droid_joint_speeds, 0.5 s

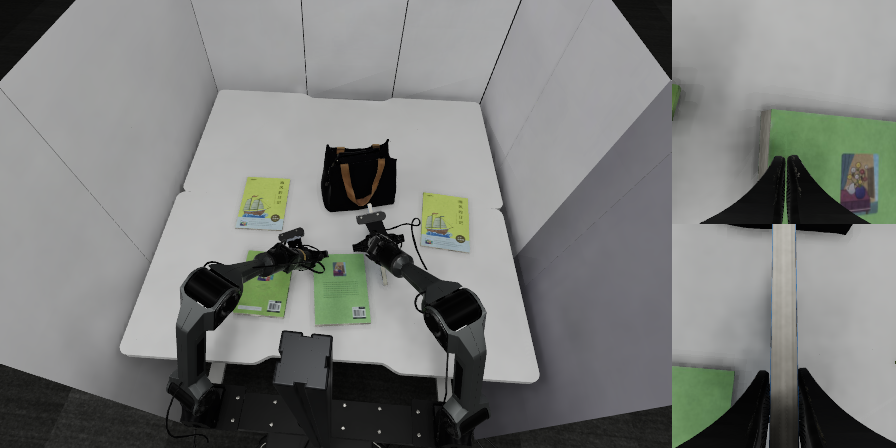R joints 33 115 -79 -43 33 47, 461 -110 134, 61 -2 -79, 20 -96 18, 13. L joints -28 115 -68 4 15 -47, 413 82 64, 45 -25 -86, 16 -92 35, 0. Camera -127 -21 1084, 56 3 -83, 8 -100 1

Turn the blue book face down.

[0.02, -0.01, -0.02, 0.01, 0.05, -0.01, 1.00, 0.03, -0.08, 0.09, -0.02, 0.00, 0.10, 0.87]
